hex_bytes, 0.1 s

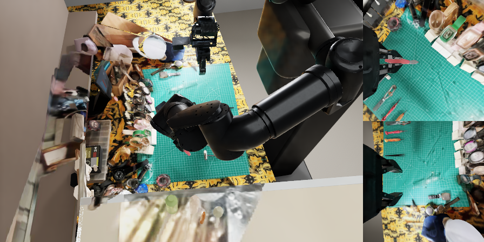R 88 919 872, 0 100 0, -6 0 100, 60. L 7 983 513, 0 100 -1, 73 0 68, 12. Camera 1040, 0 84 54, 100 0 0

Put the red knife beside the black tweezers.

8008008008008008006FB8058757EF80180D754FFF
